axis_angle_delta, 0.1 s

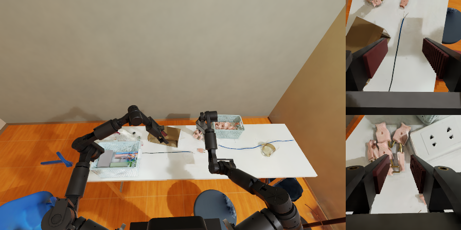R 684 -267 98, 28 -18 -94, -76 -64 -10, 34. L 529 33 274, 6 -46 -88, -99 -17 2, 56. Camera -77 13 1198, 67 -3 -75, -4 -100 0

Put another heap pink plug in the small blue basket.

right position: 0.0 0.0 0.0; gripper: 3.5
left position: 0.1 0.0 -0.2; rotation: -0.55 0.10 -0.83 0.5; gripper: 5.8
